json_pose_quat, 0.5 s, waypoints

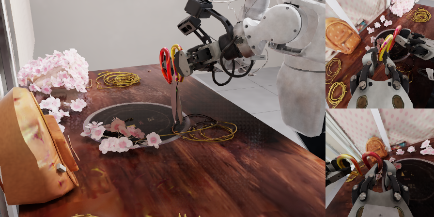R 392 -103 187, 100 8 2, 8 -91 -41, 12. L 391 2 216, 59 -68 -44, -78 -61 -11, 13. Camera 747 725 438, -36 -85 -38, -92 39 0
{"right": {"position": [0.392, -0.103, 0.187], "rotation": [0.179, -0.689, 0.122, -0.692], "gripper": 0.012}, "left": {"position": [0.391, 0.002, 0.216], "rotation": [0.189, 0.748, -0.400, 0.496], "gripper": 0.013}}

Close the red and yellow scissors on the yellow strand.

{"right": {"position": [0.392, -0.108, 0.204], "rotation": [0.190, -0.685, 0.129, -0.692], "gripper": 0.000}, "left": {"position": [0.391, -0.021, 0.243], "rotation": [0.117, 0.763, -0.447, 0.452], "gripper": 0.000}}
